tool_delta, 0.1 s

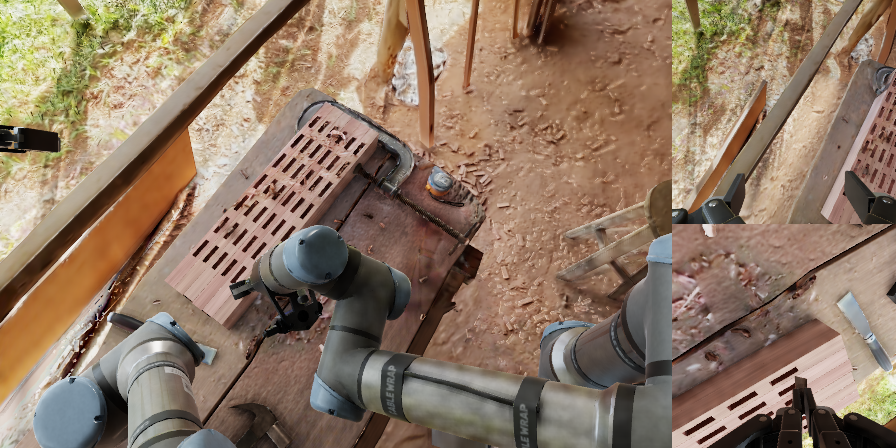R -140 847 217, -42 90 10, -81 -32 -49, 7. L -443 591 362, 4 89 45, 100 -2 -5, 88. Camera 1004, 2 93 37, 100 -2 0

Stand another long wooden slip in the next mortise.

R435487547501473464493
